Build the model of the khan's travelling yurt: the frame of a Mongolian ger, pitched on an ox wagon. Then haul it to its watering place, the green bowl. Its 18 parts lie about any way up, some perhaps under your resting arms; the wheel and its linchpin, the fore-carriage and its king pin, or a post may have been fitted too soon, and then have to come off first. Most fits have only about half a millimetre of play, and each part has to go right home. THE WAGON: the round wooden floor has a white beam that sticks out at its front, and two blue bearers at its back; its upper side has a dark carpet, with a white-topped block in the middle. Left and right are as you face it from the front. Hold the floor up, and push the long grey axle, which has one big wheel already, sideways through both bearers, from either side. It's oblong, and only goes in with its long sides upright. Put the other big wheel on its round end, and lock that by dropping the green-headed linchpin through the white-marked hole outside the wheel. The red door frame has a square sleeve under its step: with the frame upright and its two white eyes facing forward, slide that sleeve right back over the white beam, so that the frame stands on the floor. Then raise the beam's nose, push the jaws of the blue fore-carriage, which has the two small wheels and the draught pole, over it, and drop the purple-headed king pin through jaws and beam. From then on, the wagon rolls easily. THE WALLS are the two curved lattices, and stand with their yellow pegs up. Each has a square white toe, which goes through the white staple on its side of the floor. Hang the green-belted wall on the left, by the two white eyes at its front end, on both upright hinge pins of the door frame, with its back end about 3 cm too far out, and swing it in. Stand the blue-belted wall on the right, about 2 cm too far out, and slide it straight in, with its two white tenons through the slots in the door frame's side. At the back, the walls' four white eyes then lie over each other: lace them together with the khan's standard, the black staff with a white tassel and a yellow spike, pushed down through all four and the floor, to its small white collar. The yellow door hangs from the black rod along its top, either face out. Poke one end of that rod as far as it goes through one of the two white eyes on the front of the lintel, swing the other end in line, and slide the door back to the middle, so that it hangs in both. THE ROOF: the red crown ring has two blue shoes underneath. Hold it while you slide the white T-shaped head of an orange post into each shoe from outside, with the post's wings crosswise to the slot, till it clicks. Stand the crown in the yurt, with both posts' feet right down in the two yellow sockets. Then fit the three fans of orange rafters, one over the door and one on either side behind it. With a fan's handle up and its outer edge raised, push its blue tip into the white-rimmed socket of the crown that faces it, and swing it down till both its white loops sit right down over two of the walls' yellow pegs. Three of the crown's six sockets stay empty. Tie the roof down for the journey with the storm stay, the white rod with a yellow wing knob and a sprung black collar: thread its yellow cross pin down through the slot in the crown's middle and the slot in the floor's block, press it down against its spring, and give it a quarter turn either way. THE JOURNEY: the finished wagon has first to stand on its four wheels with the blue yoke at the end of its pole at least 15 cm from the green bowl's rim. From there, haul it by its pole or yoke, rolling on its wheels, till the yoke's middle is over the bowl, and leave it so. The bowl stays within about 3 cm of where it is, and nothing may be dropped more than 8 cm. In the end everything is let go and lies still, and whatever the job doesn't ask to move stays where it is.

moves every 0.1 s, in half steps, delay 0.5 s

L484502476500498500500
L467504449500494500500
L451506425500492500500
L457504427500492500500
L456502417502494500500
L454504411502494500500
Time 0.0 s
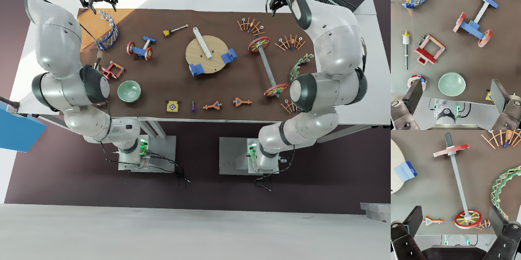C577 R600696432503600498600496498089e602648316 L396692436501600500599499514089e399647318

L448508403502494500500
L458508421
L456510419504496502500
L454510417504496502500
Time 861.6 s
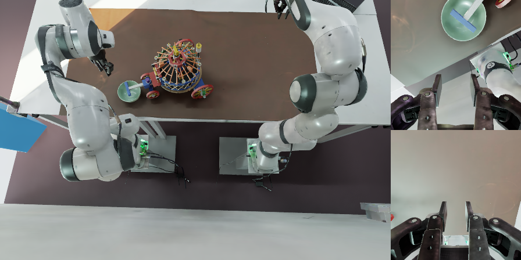C577 R600696432505600499600495498028e601648316 L388711372490599489586503449041e422661265

L427464459508454502500
L419464456508450500500
L417468456508448500500
L417474458508448500500
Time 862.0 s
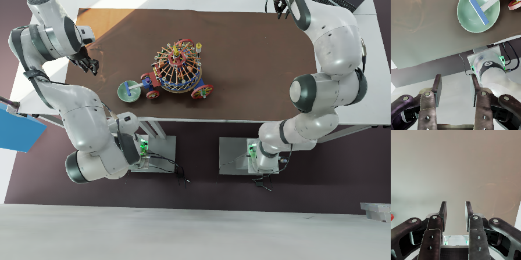C577 R600696432505600499600495498028e601648316 L378704368493599491595503469041e425661266

L419480460508448500500
L419486464506450500500
L421492468506452500500
L426498477504458502500
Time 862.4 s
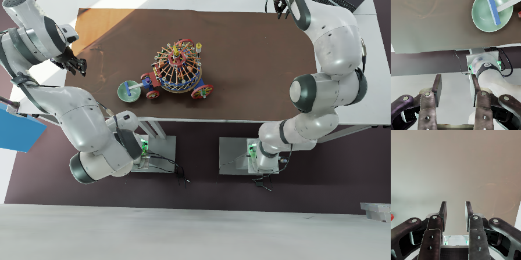C577 R600696432505600499600495498028e601648316 L365699361497600494600503496041e428661268

L434500485504464502500
L452500493504476504500
L458500497502480504500
L464500497502482504500
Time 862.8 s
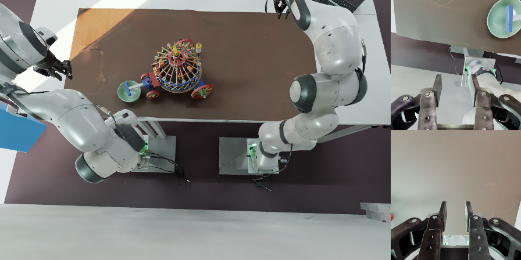C577 R600696432505600499600495498028e601648316 L354697355500600497598500522041e430660271

L464500497502484506500
L464500497504486506500
L466500497504486506500
L468500497504488506500
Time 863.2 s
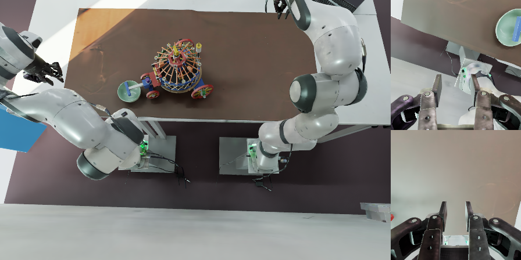C577 R600696432505600499600495498028e601648316 L348698352502600499594499534041e430659274

L470500497502488504500
L472500497502488504500
L476500500502492504500
L480498504502496506500
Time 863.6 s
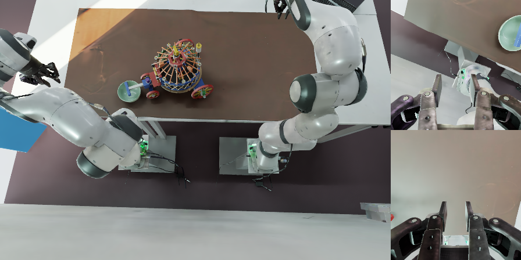C577 R600696432505600499600495498028e601648316 L344698351502600500591498541041e429658275

L484498506502498506500
L486496506500498506500
L488496506500498506500
L488496506500498506500
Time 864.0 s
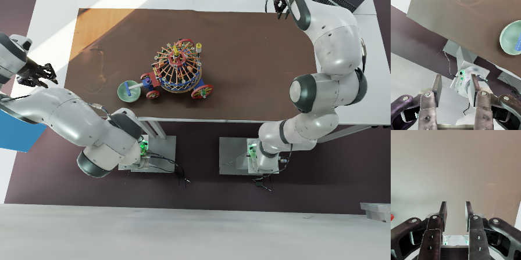C577 R600696432505600499600495498028e601648316 L342699350503600501589497545041e429658276

L490498504
L494500502
hold
hold
hold
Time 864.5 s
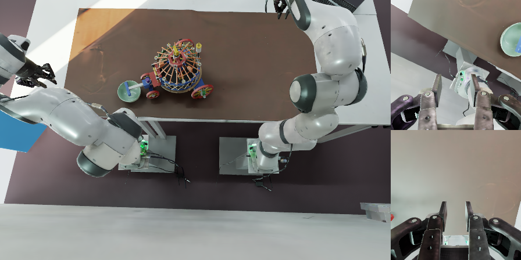C577 R600696432505600499600495498028e601648316 L341698350502600501589497546041e429658276

hold
hold
hold
hold
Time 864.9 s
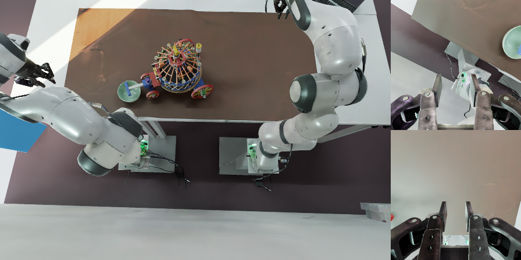C577 R600696432505600499600495498028e601648316 L340698351500600501588499547041e430657277

hold
hold
hold
hold
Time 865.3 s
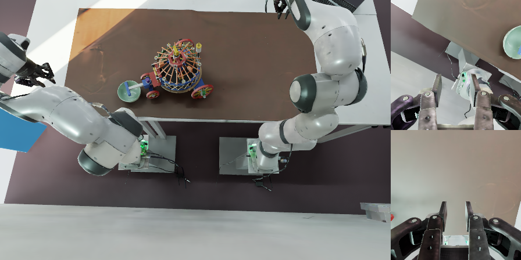C577 R600696432505600499600495498028e601648316 L340698351500600501588499547041e430657277

hold
hold
hold
hold
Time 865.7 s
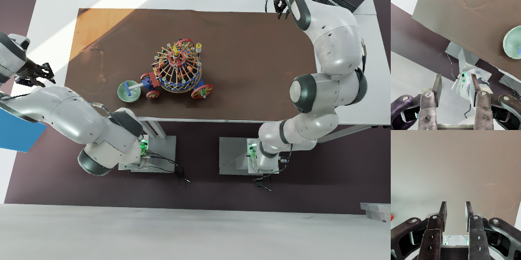C577 R600696432505600499600495498028e601648316 L340698351500600501588499547041e430657277

hold
hold
hold
hold
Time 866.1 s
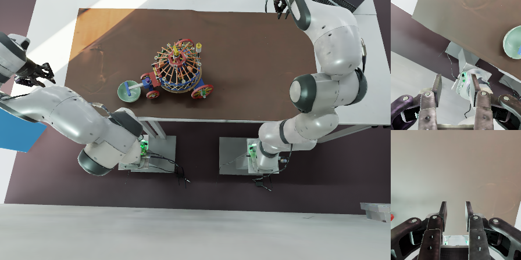C577 R600696432505600499600495498028e601648316 L340698351500600501588499547041e430657277

done
